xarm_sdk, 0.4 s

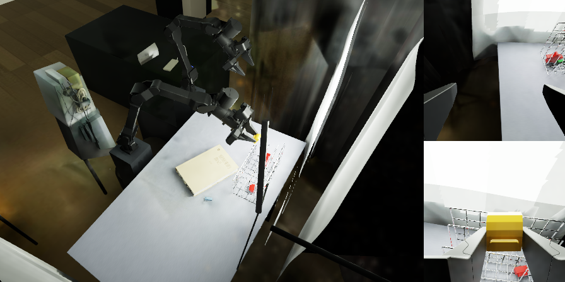R 553 -57 232, 91 6 -41, 12 -99 11, 27. L 352 255 291, 78 0 -63, 0 -100 0, 86. Camera 787 -735 1033, -35 54 -76, 84 53 0
right.set_servo_cartesian([552.6, -56.6, 232.2, 165.5, -64.7, 20.1])
right.set_gripper_position(265)
left.set_servo_cartesian([351.6, 254.7, 290.5, -179.8, -51.0, -0.1])
left.set_gripper_position(850)

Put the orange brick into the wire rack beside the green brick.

right.set_servo_cartesian([569.0, -57.7, 214.4, 166.1, -68.5, 18.8])
right.set_gripper_position(0)
left.set_servo_cartesian([351.6, 254.8, 290.8, -179.7, -51.1, 0.0])
